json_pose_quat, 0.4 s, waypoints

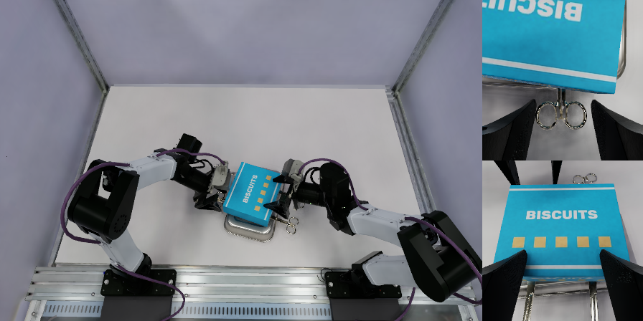R 235 -61 117, 33 91 -26, 94 -34 1, 83. L 238 88 60, -16 -78 -60, -98 19 1, 60. Camera -180 18 965, 52 1 -85, 1 -100 -1
{"right": {"position": [0.235, -0.061, 0.117], "rotation": [0.348, -0.649, -0.459, -0.498], "gripper": 0.083}, "left": {"position": [0.238, 0.088, 0.060], "rotation": [0.349, 0.570, -0.689, 0.280], "gripper": 0.060}}

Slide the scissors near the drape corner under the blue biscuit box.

{"right": {"position": [0.232, -0.063, 0.111], "rotation": [0.344, -0.663, -0.456, -0.484], "gripper": 0.084}, "left": {"position": [0.237, 0.091, 0.052], "rotation": [0.336, 0.577, -0.691, 0.277], "gripper": 0.044}}
